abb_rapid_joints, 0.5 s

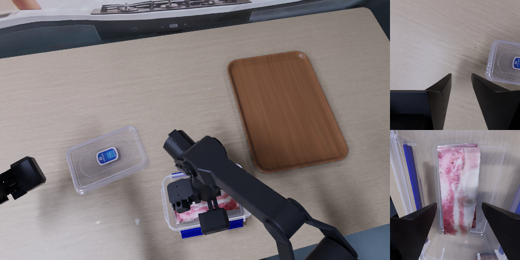R joints 27 113 84 -68 -2 -62, 298 -63 40, -13 -3 -99, 99 -3 -13, 72. L joints 19 106 96 -61 0 -1, 397 359 141, 29 10 -95, 34 -94 1, 30. Camera 153 8 779, 42 -11 -90, -24 -97 1
T_ROB_R: MoveAbsJ [27.2,113.5,84.3,-67.9,-2.1,-61.6], vmax, fine, tool0;
T_ROB_R: g_MoveTo 72.5;
T_ROB_L: MoveAbsJ [19.1,106.5,95.9,-61.4,0.1,-0.9], vmax, fine, tool0;
T_ROB_L: g_MoveTo 30.3;

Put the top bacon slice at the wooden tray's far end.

T_ROB_R: MoveAbsJ [27.9,113.1,81.5,-63.4,-1.0,-60.9], vmax, fine, tool0;
T_ROB_R: g_MoveTo 73.1;
T_ROB_L: g_MoveTo 30.0;
